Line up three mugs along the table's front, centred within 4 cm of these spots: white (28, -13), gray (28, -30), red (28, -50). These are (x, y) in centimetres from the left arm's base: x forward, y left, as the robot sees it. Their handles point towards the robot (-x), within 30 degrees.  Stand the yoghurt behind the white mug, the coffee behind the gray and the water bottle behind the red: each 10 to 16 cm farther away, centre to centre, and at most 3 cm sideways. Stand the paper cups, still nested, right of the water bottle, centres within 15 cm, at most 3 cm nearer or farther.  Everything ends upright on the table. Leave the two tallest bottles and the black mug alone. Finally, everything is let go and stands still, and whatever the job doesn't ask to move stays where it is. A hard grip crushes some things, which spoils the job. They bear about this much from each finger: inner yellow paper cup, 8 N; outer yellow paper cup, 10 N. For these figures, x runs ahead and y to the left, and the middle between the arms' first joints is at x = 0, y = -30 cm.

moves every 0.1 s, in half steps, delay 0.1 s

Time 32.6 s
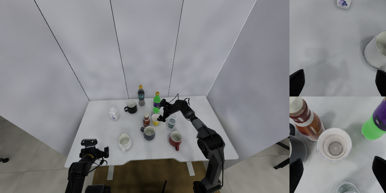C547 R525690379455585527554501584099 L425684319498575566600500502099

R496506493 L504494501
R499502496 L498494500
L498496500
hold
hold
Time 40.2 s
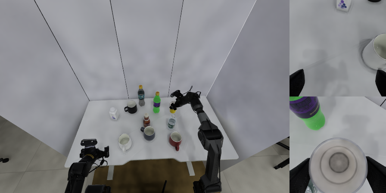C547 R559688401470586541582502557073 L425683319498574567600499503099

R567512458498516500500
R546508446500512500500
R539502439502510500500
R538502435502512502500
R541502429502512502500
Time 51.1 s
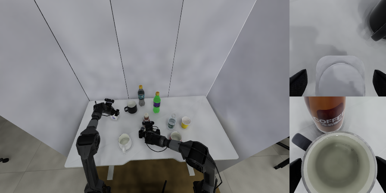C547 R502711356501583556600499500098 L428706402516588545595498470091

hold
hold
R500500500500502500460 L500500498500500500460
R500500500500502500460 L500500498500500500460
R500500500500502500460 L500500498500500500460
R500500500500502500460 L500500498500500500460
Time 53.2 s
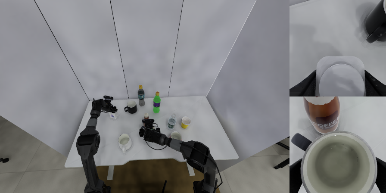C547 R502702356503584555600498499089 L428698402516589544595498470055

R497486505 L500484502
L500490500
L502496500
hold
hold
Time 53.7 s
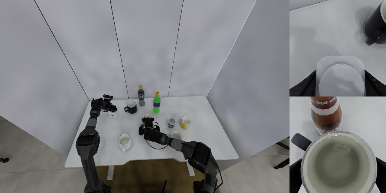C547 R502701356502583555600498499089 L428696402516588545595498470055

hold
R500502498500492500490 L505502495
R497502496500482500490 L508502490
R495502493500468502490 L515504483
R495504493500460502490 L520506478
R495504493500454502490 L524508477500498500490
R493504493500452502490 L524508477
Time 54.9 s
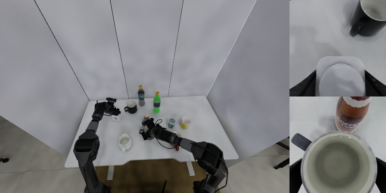C547 R502703353476585547587497550089 L437696393515588544596498472055

R484496493502460508490 L522508475
R485494495502462510490 L520508478
R483494497502464510490 L522508477
R483492497502464510490 L522508477500498502490
R484492499502466512490 L522508477
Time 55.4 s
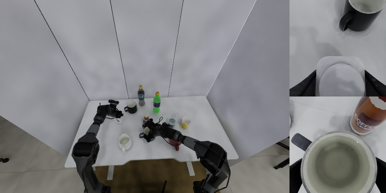C547 R501703350463586534566499575089 L443696386515588544596498472055

R485492499502466512490 L522508475
R487492498502466510490 L520510476
R489496496502464508490 L520510476
R489496494500460508490 L520510478
R487496496500458508490 L522510477
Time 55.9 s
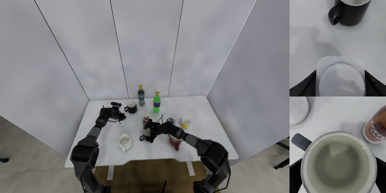C547 R501703348453585522542500591089 L448696381515588544596498472055

R483498497500458508490 L522508475
R485498497498458509490 L522510475
R485500495498460509490 L522510475
R486502493495458507490 L522512477
R486502491495458507490 L520514478
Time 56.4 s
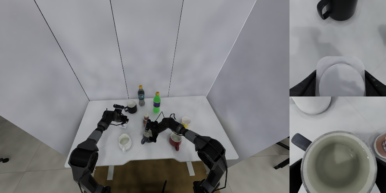C547 R500703347448585507513500599089 L453696376514588544596498472055

R486504491493458507490 L518520480
R486506489493458507490 L517526482
R487510488493458507490 L512534487
R487512486491458508490 L507540493
R487514486491460508490 L502540498
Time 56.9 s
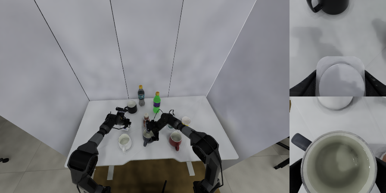C547 R500705347448585490481499598089 L456700372514588544596498473055

R489516486489464506490 L500538500
R489510486489476508490 L498530502
R489510486489490508490 L498526502
R489510488489498506490 L498524502
R487514488489502506490 L498524502
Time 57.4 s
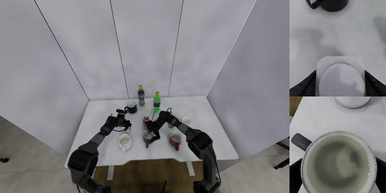C547 R500709346451585481464500593089 L456703372514588546596498473055

R487516488489502506490 L498524500
R487518488489502508490 L498526500
R487518488489504508490 L498526500
R487514488489504506490 L498524500
R489510488489506506490 L498522500
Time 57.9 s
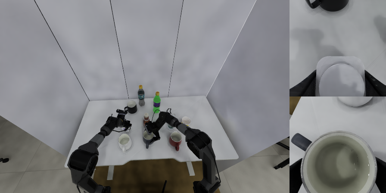C547 R500711346451585480462500593089 L456703372514588546596498473055

R489506488489506506490 L498522500
R489504488489506506490 L498516500
R489504488489504506490 L498510500
R489504488489504506490
R492504489491504506490
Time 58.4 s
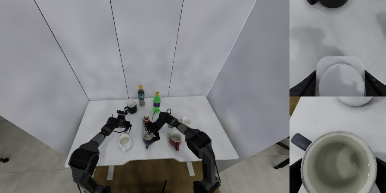C547 R499711345449584479464501593089 L456706372514588545596499473055

R495502493493502504490
R497502496
hold
hold
hold
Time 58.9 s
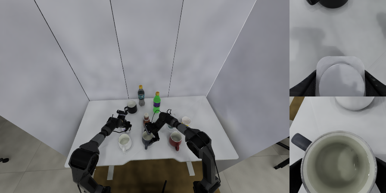C547 R498711345448582478465502594089 L456706372514588545596499473055

R502500498498500500514 L500500500500500500540
R502498498498502500511 L500498500500500500540
R506480501500508498509 L499492494500500500538
R513468506499514496500 L495486487498500500518
R531456510499524494500 L493476477
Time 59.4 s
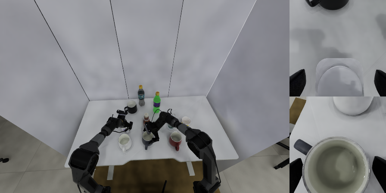C547 R497705345444581481470502595099 L456704372514587547596499473099

R546448515499530494500 L492472469
R546464515501526494500 L492480469
R557474511498528492500 L491484465494500501500
R569482507498530490500 L490484461492500502500
R575482508498530488500 L490484461492500502500
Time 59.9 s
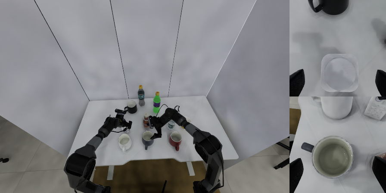C547 R506692348441580493490501599099 L455697368515586549596499473099

R580480503500532488500 L490482459492500502500
R583480496500534490500 L489480457492500502500
R580484490500532490500 L490482459492500502500
R579486488502534489500 L489482457492500502500
R582486484502536489500 L487482456492500502500
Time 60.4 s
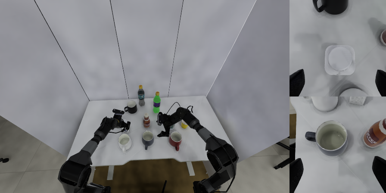C547 R519683347442581505509500600099 L453691364515586550596499473099

R575492485502534491500 L488486460492500502500
R575494485502536491500 L483488456492498502500
R578494482502538491500 L477488456494496501500
R568500484502534491500 L478492460494496501500
R571500480503536493500 L473494458494494501500
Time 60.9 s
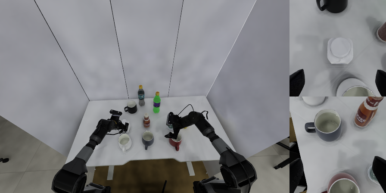C547 R533676341446582521534498594099 L451685357515585551596499474099

R577502475503540495500 L467494456496492501500
R564506481503532493500 L470500461494492501500
R565508477505536495500 L467500458496492501500
R572510472505540495500 L462500454496490499500
R561512478503534495500 L470504461496492499500
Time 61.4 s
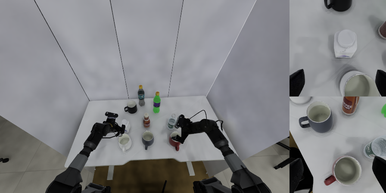C547 R545673334452580536556496583099 L445681351512583554598499478099

R561516478503536495500 L469504457496492501500
R566520475503540495500 L468504451498492500500
R573528477501548496500 L462504444498490500500
R573532486497552496500 L460504443498488498500
R570536494497552496500 L462506440498488498500
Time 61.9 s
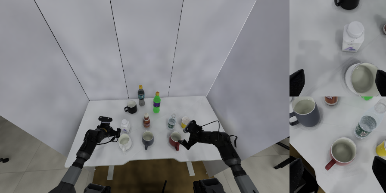C547 R556674328463579549577496564099 L438679343510581558599499484099

R571538496497552496500 L464510440500488498500
R570538494497552496500 L465514438500488500500
R568536495500552498500 L467516437500488500500
R568534493502552498500 L468518439500488498500
R568532493502552500500 L468520439500486498500
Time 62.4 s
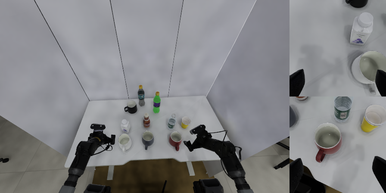C547 R566678325478579557593499537099 L432678334506577563600500491099

R566530493504550499500 L472522442498488498500
R558528495504542499500 L479524447498490498500
R550524496504536497500 L483524454498492498500
R537518501503522495500 L489520467496494499500
R533518502503518495500 L493520473494494499500
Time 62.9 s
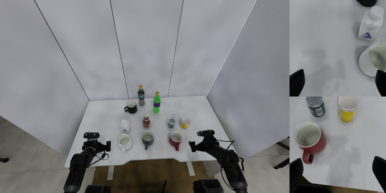C547 R575680323492577564600502509099 L427679325501574567600500499099

R531518502503516495500 L495520474493496497500
R531518502503516495500 L495522473493494497500
R529516500503518495500 L495522473494496499500
R529516500503516495500 L495522473496496499500
R529516500503516495500 L493522473496494499500
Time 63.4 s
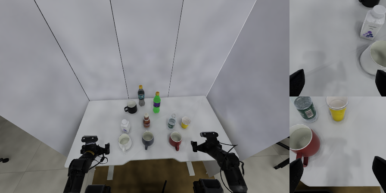C547 R578681322498575566600504499099 L426680322500573569600499501099

R523516504503510493500 L494520479494496499500
R519514504501508494500 L495518485494496499500
R518512507500504492500 L498516488492498500500
R513512506500502492500 L500516488491498498500
R513512506500502492500 L500516490492498500500
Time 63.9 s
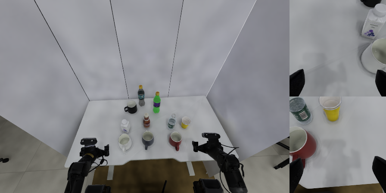C547 R580682321501575567600504495099 L425681320499572569600499503099

R513510506500502492500 L500516490492500500500
R509508506501500494500 L498514492494498499500
R505504505 L501508494
R502504502 L502504498
hold
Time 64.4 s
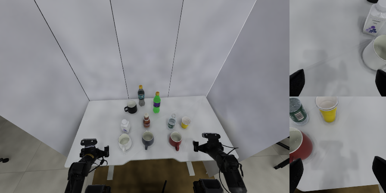C547 R581682322503574567600501494099 L425683319498574567600499504099

hold
hold
hold
hold
hold
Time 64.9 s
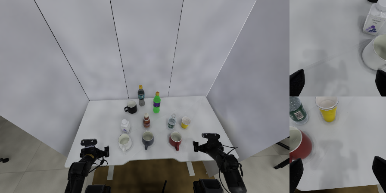C547 R581683322503574567600501495099 L425683319498574567600499504099

hold
hold
hold
hold
hold
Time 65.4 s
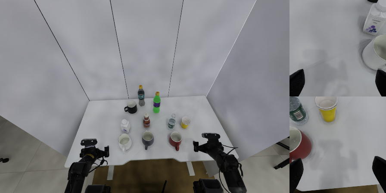C547 R581683322503574567600501495099 L425683319498574567600499504099

hold
hold
hold
hold
hold
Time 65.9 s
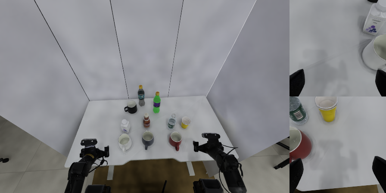C547 R581683322503574567600501495099 L425683319498574567600499504099

hold
hold
hold
hold
hold
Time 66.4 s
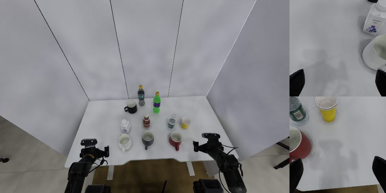C547 R581683322503574567600501495099 L425683319498574567600499504099

done
